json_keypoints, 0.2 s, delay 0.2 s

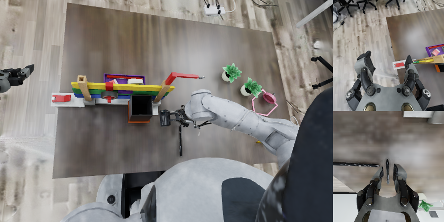R 317 -96 30, 1 0 -100, 100 3 1, 27. L 435 489 269, 81 -16 -56, -19 -98 0, 86. Camera 141 208 875, 24 -26 -94, -6 -96 26
{"right": {"points": [315.6, -95.7, 150.5, 293.6, -96.8, 30.2, 340.6, -95.6, 30.8]}, "left": {"points": [337.2, 508.2, 336.9, 424.7, 437.4, 269.7, 444.6, 541.2, 269.2]}}

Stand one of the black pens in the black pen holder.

{"right": {"points": [313.6, -94.9, 132.9, 291.6, -95.0, 12.9, 335.6, -94.1, 12.9]}, "left": {"points": [337.1, 507.8, 336.8, 424.7, 437.2, 269.5, 444.4, 540.9, 269.2]}}
